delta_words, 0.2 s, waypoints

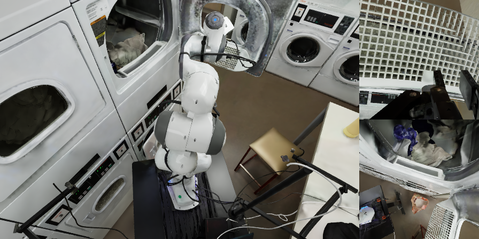R 181 652 926, 16 76 63, -97 -1 26, 22. Camera 2283, 0 82 57, 100 0 0

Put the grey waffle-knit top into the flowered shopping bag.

R left 49 down 5 near 2 tipnear 2 ccw 5 tipleft 1 open 41
